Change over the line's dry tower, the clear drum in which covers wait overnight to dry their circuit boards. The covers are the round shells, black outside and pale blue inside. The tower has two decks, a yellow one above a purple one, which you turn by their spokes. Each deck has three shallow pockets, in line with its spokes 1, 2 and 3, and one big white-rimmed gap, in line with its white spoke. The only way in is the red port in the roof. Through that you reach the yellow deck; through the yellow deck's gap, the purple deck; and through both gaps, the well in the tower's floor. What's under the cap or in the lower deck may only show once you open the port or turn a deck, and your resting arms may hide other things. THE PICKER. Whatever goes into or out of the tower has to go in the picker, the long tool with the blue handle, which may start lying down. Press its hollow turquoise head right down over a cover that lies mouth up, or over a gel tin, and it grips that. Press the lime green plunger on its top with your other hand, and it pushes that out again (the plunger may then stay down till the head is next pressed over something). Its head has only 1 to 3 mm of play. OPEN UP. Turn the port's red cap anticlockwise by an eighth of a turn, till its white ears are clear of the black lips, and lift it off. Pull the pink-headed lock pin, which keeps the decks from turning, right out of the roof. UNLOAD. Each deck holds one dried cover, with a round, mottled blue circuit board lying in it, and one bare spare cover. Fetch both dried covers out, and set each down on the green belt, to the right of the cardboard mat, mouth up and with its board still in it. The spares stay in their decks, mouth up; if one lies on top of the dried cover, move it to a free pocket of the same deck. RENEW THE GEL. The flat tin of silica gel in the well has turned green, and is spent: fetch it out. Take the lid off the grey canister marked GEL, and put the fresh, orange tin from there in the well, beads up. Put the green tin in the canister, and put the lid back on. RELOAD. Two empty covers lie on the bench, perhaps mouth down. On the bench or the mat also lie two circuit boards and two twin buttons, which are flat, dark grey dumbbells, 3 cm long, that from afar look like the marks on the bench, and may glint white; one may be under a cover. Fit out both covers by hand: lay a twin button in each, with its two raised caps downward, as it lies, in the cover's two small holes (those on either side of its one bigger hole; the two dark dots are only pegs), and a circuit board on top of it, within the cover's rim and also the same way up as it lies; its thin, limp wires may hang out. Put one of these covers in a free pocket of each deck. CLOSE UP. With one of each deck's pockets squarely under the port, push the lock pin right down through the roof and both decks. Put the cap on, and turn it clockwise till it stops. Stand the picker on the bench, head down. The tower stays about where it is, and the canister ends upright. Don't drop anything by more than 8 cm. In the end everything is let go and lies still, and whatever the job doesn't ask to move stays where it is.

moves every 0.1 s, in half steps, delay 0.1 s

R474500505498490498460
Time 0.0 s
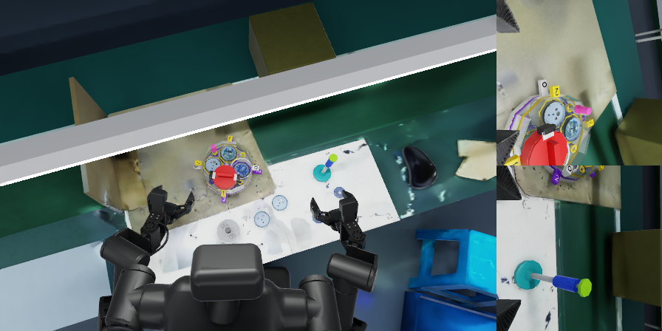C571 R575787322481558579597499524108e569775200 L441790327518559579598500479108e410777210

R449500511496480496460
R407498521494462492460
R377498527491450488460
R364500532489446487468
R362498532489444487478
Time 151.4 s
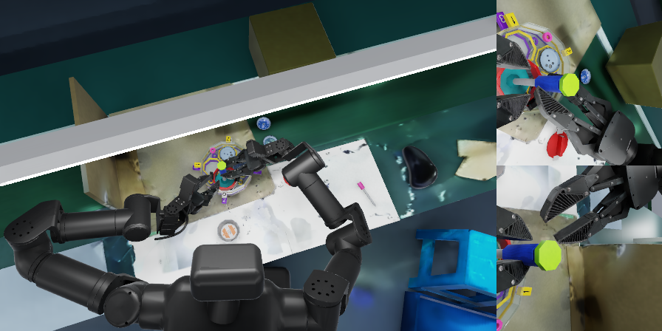C571 R479781339415549482479500598024e579757276 L474781329540563567587497450033e369715270

R502450504 L525636443467456512500
R500450504 L523636445467456512500
R500446504 L522618459474464509500
R502440504 L519600477480472507500
R502442502 L510582497488482505500e555538521
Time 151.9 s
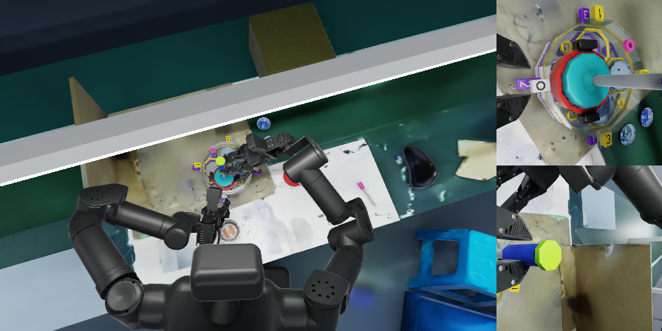C571 R479769339415549482479501598024e580754279 L479812318508581558599499487033e392734292

R502450502 L509568514494490502500e541520518
R502470502 L503556520
R502488504 L501544524
L499526512
L500510502
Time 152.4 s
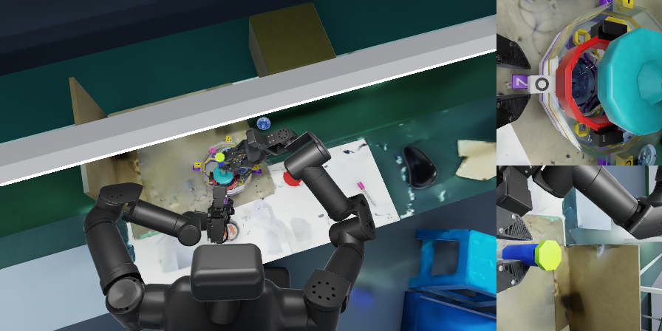C571 R479761339415549482479500598024e581751281 L480826322503584555600500495033e400740294

L502504496
L502504496
L502504496
L502504496
hold
hold
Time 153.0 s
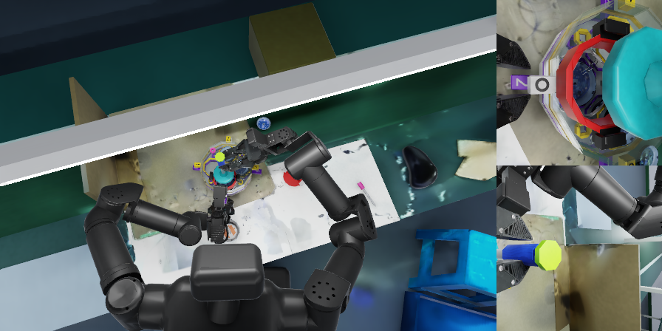C571 R480761340415549482479500598024e581750281 L480827322503584555600500495034e399739294

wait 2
L478500507500516502488
L455498513500530502488
L429494524502540502491
L428494530502548502500
L426494538502548504500
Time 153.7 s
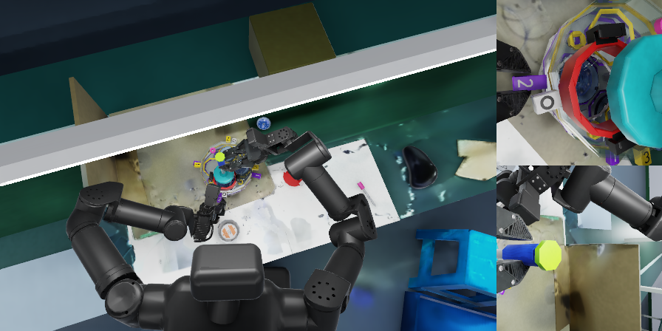C571 R480761340415549482479500598024e581750281 L473827323518584551595499468023e389730290

L428494544504546504500
L433494552504544504500
L437494556504542504500
L445494559504542504500
L449494561504542502500
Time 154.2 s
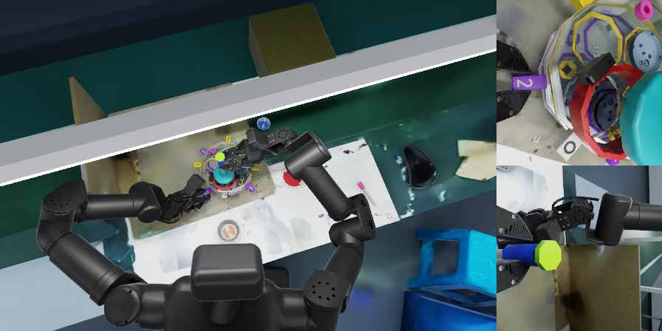C571 R480761340415549482479500598024e581750281 L460827330539584537570499429023e378715284

L453496565504542502500
L456496567504542502500
L466498570504546502500
L470500572504548502500
L478500573504550502500
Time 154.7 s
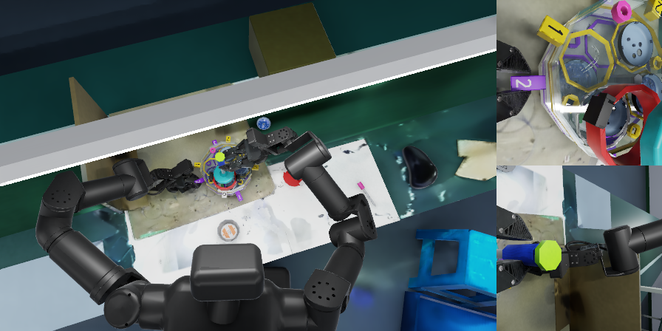C571 R480761340415549482479500598024e581750281 L452827343552584517533499406023e381712287

L484500573504550502500
L489498563502542502500
L495498552502534500500
L498498530502518500500
L499498514
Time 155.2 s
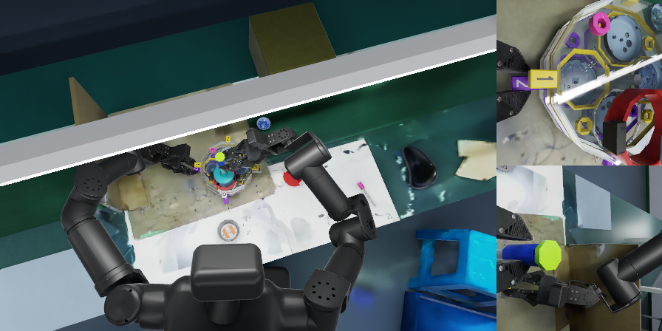C571 R480761340415549482479500598024e581750281 L449827356554584497495499400023e393717296

hold
hold
hold
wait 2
L486476503500500498511
L472456504500500498511
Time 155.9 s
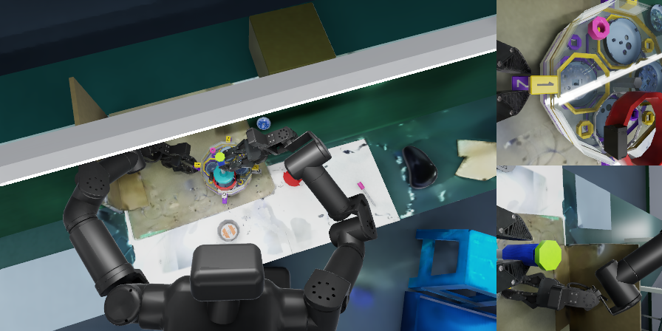C571 R480761340415549482479500598024e581750281 L449826357554584496494500400024e393716296

L476422493498488498513
L491398478496476498508
L524394461494456492500
L549406445491442488500
L562444422489436489500
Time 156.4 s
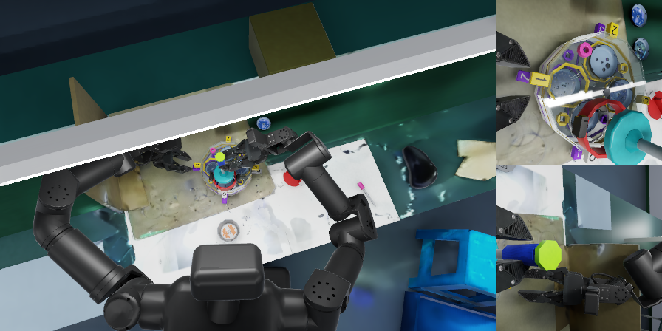C571 R480761340415549482479500598024e581750281 L448807352556582508520496402037e381704287

L564474422489434489500
L564492416487434487500
L564496420487432487500
L564500418485432487500
L563502414485432487500
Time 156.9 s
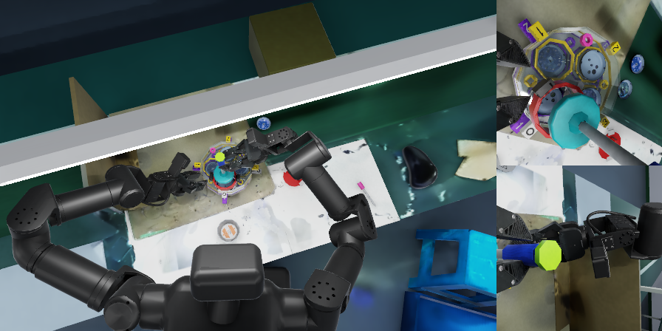C571 R480761340415549482479500598024e581750281 L462801335550579537574484435038e371705275

L563524414485432487500
L565548412483434487500
L558582423483450489500
L549600441487464491500
L531594476490478495500
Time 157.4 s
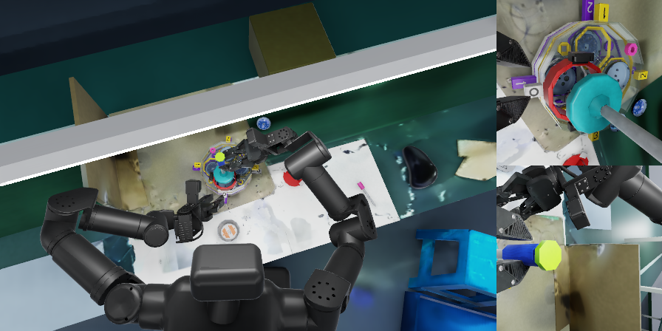C571 R480761340415549482479500598024e581750281 L476810320531578554595471487038e379722284

L528578496492490496500
L517556521
L517546521
L507526514
L502508504
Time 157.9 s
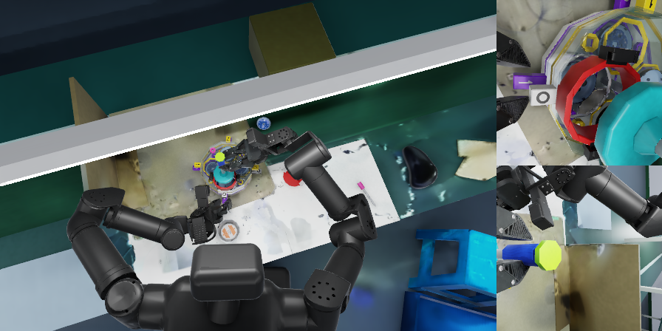C571 R480761340415549482479500598024e581750281 L481825321529580553595469495038e389734289

hold
hold
L478502507502516502488
L453502515502530502488
L425500526502542504491
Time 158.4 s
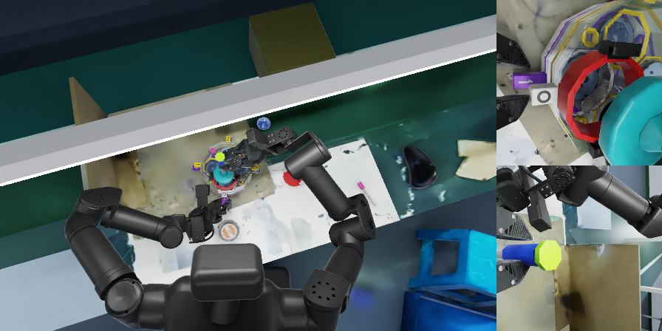C571 R480761340415549482479500598024e581750281 L480826322534579550594468486032e387731288

L422500532502550504500
L418502543502550504500
L421502550502550506500
L425502558504548506500
L431502562504546506500
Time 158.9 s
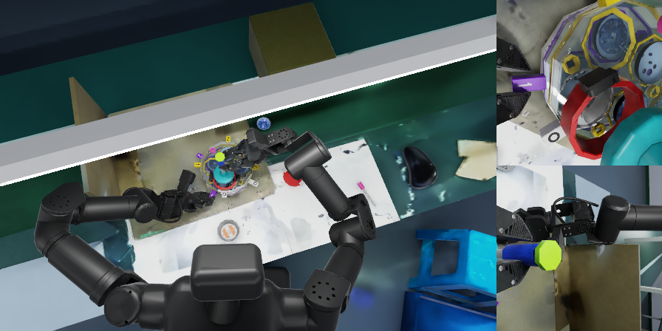C571 R480761340415549482479500598024e581750281 L465827326554579528576467444027e377715283

L441504563504548506500
L448504567504550504500
L456504569502550504500
L460506570502550504500
L472506568504548504500
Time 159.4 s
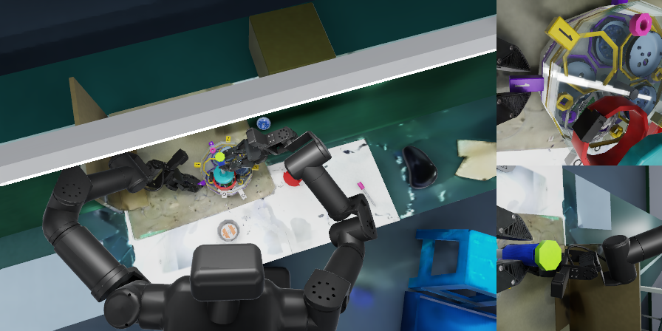C571 R480761340415549482479500598024e581750281 L455827338561579503546468417027e384711290

L478508565504546502500
L485508559502544502500
L487508557502540502500
L493506546502534502500
L494504540502528502500
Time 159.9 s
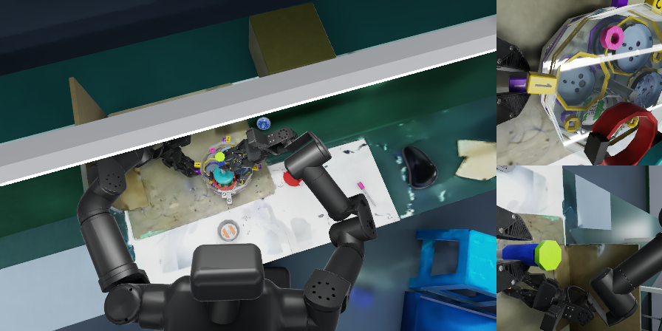C571 R480761340415549482479500598024e581750281 L450827353556579476503469405027e403721302

L495502522500516500500
L496502508
L496502500
hold
hold
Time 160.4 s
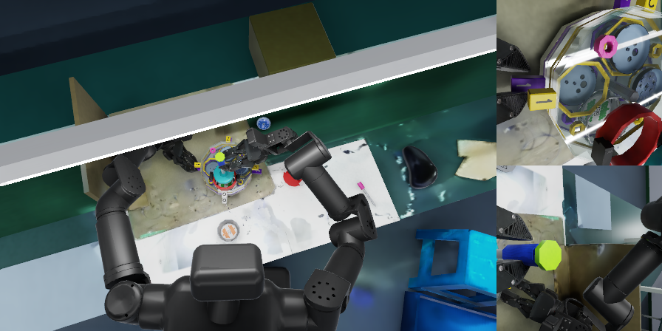C571 R480761340415549482479500598024e581751281 L449827357553579470493469405026e412730303

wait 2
R500518500
R500536498
R500548498
R500548498
R500546498
R500546498
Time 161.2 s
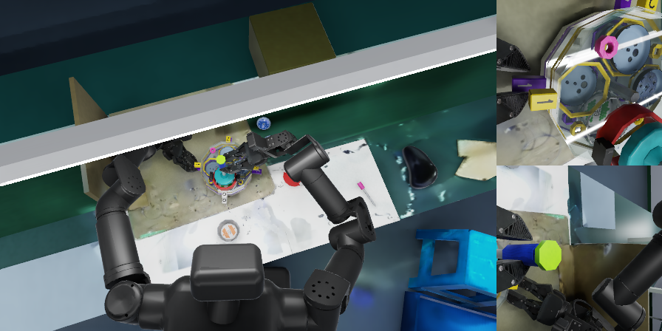C571 R480769340415549483479499598024e581753279 L449827357553579470494469405026e412730303

R498544498
R498544498
R498542498
R498544498
R498544498
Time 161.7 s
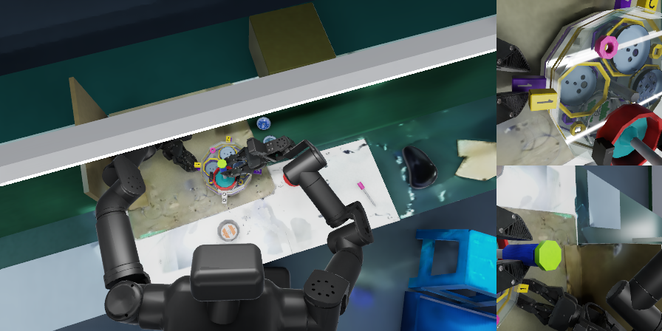C571 R480779340415549482479499598024e580756276 L449827357553579470494469405026e412730303

R498544498
R498544496
R498544496
R498542498
R496538498e482518493
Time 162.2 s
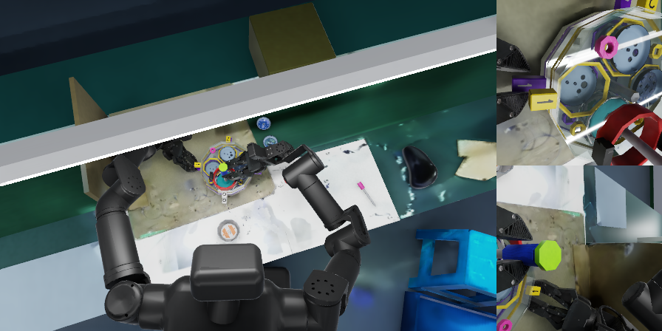C571 R480789340415549483479499598024e578759275 L449827357553579470494469405026e412730303

R496522498e486514495
R496506496
hold
hold
hold
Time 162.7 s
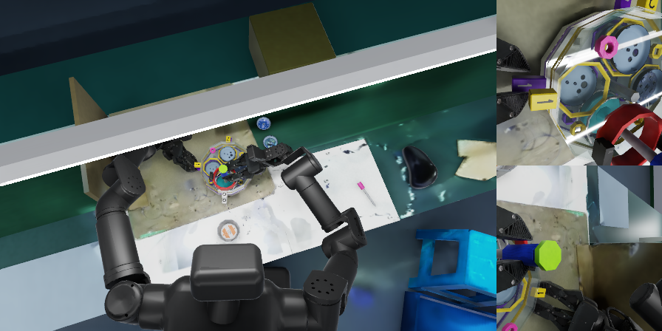C571 R480793340415549482479500598024e577761274 L449827357553579470494469405026e412730303

hold
hold
R498498498
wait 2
R500504500
R500508500
R500512500
R500512498
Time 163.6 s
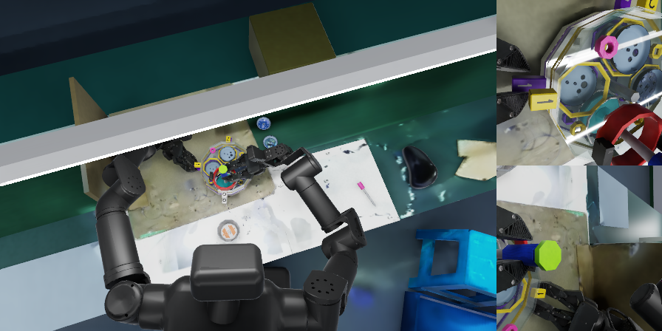C571 R480793340415549482480500598024e577761273 L449827357553579470494469405026e412730303

R500514498
R500516500
R500516498
R500510498
R500504498
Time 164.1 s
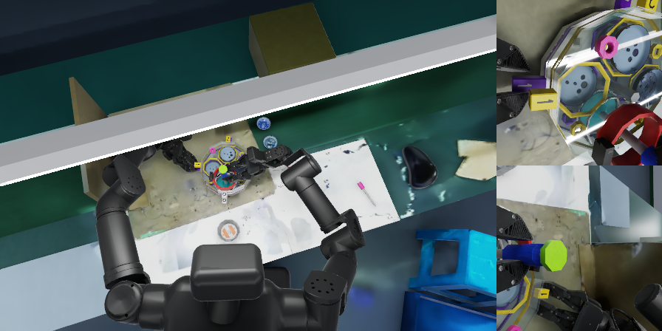C571 R480796340414549483480499598024e576762273 L449827357553579470494469405026e412730303

hold
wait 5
R500486500
R500474500
R500458502
R502448504
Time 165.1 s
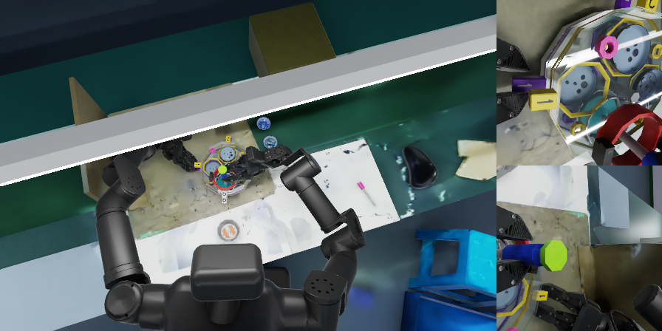C571 R479795339415549482479500598024e576762273 L449827357553579470494469405026e412730303

R502444504
R502446506
R502446504 L486478507500500500511
R502444504 L473456516500500500511
R502446504 L473416518502500500471
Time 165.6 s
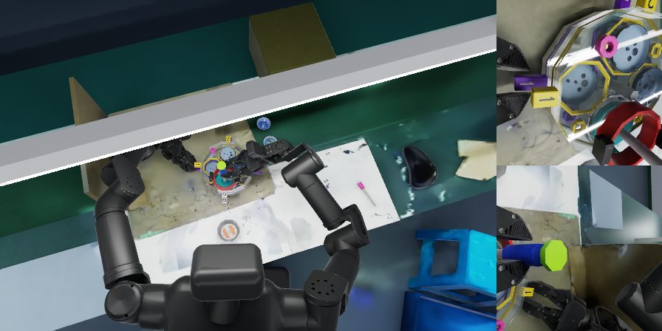C571 R479782339415549482479501598024e578758275 L447824357553579470493468405031e410727303

R502446504 L483390513502502498466
R500444504 L500366502504504496474
R500444504 L516360491504506494493
R504434502 L521356487504508494500
R508428500 L523358487504506494500
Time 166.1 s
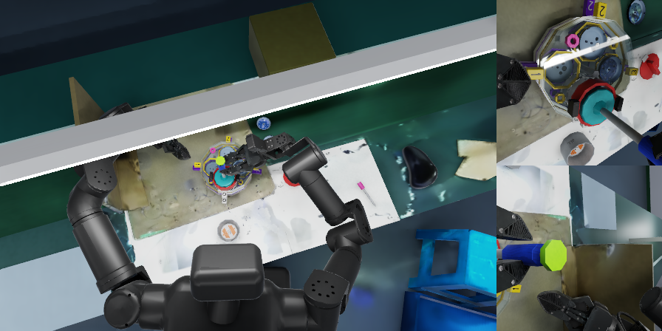C571 R479770339415549482479501598024e580755277 L446795357555578469490470405000e400706301

R535436472e529492486 L539368472503510488500
R561450443e552502459 L554376459505514484500
R580490422500502498490 L579410440509520477500
R583520411 L598434427510524469500e464488472
R570568422496500498490 L607468412508526467500e471514484
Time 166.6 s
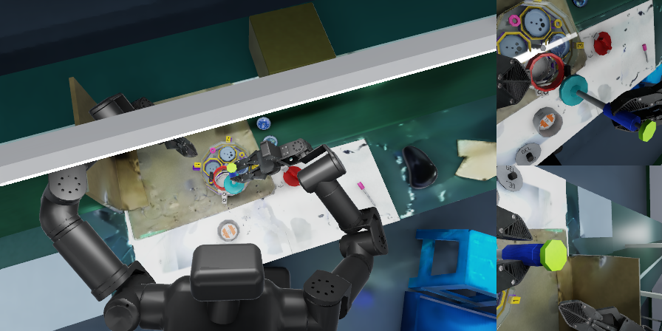C571 R492760327415549482479500598024e590754270 L460767347562570466475477406000e393690294

R555600437 L611486412508526466500
R547616443 L609506408508528466500
R547614445e519522409 L607516410508528467500
R538604460498502500490e506522428 L592532421505522476500
R528596468 L580546431503516484500
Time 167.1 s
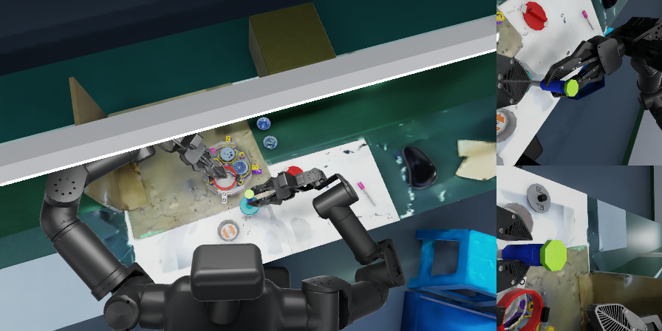C571 R504784312415550482479500598024e600758248 L487766326572554457451496413000e391697294

R517572483500500502490 L559546451500508492500
R508556494 L546536461
R500526500 L525518481
R500508498 L509506489
hold
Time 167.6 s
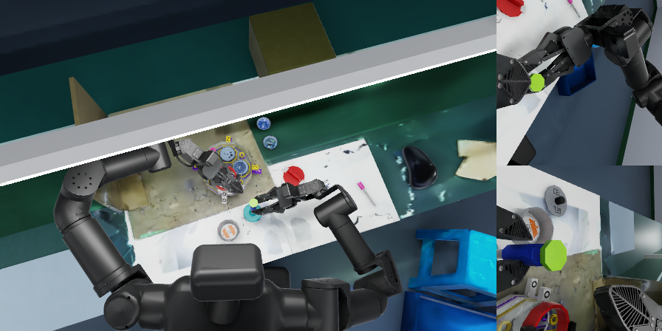C571 R507798310415549482479500598024e599761241 L499774317573549453446499416000e396702298

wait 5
L515504489
L531506478
L546508465
L554510461
L540518470
